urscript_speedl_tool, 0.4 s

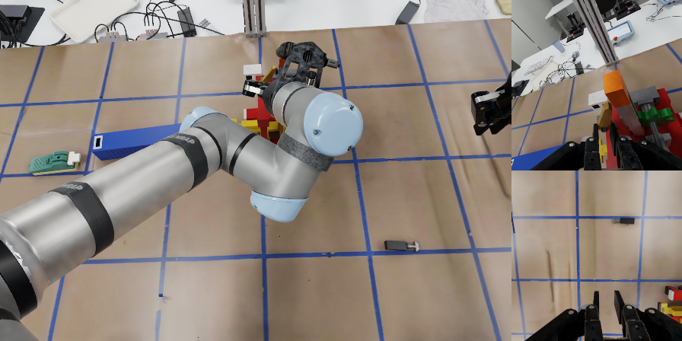R 372 506 301, 0 100 0, -100 0 -3, 23. L -14 564 445, -31 63 71, 90 43 2, 19. Camera 797, -5 91 41, 100 6 0

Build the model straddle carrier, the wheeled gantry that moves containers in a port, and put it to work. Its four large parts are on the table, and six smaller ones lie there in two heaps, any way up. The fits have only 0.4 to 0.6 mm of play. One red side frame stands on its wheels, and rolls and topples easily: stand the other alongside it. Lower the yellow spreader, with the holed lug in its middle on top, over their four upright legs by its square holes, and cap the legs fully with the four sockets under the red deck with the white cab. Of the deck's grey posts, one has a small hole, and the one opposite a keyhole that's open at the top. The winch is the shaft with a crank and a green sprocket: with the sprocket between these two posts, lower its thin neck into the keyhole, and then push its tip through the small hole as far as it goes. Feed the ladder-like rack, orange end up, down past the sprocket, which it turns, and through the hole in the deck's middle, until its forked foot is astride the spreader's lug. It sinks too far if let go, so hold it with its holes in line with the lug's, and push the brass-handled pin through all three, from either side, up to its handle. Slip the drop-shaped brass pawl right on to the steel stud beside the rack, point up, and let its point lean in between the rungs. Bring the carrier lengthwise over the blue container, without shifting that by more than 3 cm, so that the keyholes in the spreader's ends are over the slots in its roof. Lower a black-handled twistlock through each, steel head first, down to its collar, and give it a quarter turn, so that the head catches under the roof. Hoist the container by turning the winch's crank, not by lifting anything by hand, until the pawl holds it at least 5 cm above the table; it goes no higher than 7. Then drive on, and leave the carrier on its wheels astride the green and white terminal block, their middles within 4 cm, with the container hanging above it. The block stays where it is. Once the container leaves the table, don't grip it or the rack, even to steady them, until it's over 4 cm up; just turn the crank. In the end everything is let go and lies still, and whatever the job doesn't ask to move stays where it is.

speedl(in_tool([0.000, 0.000, 0.000, 0.00, 0.00, 0.00]), a=5) # right
rq_move(187) # right
speedl(in_tool([-0.002, 0.002, -0.063, 0.00, 0.00, 0.00]), a=5) # left
rq_move(157) # left
